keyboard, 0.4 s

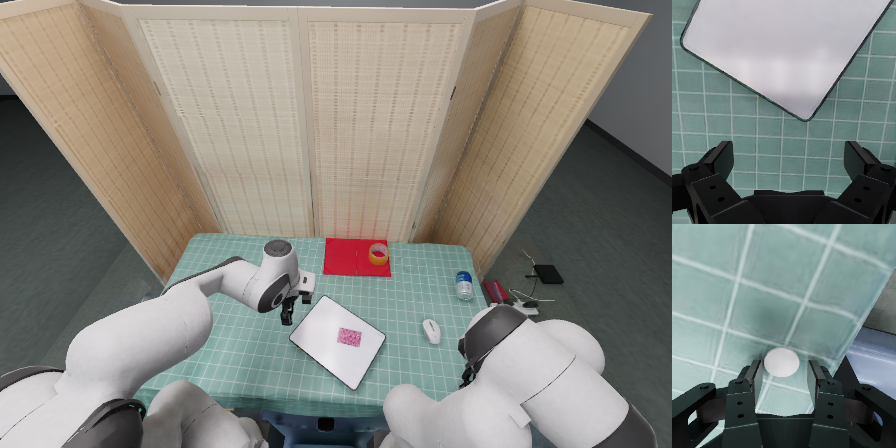R 446 1043 210, -25 97 -7, 25 0 -97, 36. L -148 851 419, -1 100 -2, -6 -2 -100, 84. Camera 1063, 0 72 70, 100 0 0

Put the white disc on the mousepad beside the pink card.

L> a44 r10 w5 q1
